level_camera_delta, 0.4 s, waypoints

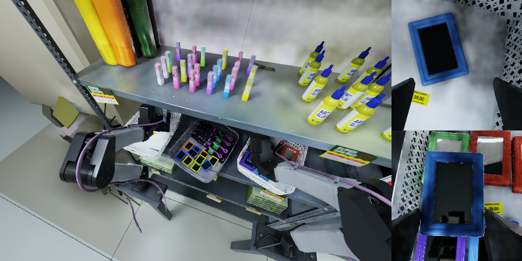R 324 615 375, 51 43 74, 83 -1 -56, 73. L -197 629 541, 11 55 83, 99 2 -15, 87. Camera 700, 0 79 62, 100 0 0

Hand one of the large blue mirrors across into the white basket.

R494542498494495504459 L484525504497470498500
